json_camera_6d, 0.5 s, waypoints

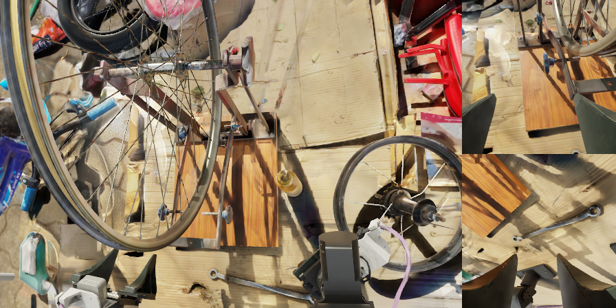R 160 232 720, 9 -8 99, 71 71 -1, 43. L -204 211 754, 20 -91 36, 96 10 -27, 85. Camera 958, -28 -21 -94
{"right": {"position": [0.160, 0.232, 0.720], "rotation": [0.701, -0.703, -0.118, 0.707, 0.707, -0.009], "gripper": 0.043}, "left": {"position": [-0.204, 0.211, 0.754], "rotation": [-0.212, -0.398, -0.893, 0.957, 0.099, -0.271], "gripper": 0.085}}

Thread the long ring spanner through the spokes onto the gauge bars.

{"right": {"position": [0.134, 0.258, 0.751], "rotation": [0.898, -0.439, -0.014, 0.439, 0.898, 0.009], "gripper": 0.042}, "left": {"position": [-0.143, 0.216, 0.742], "rotation": [-0.259, -0.143, -0.955, 0.965, 0.007, -0.262], "gripper": 0.082}}
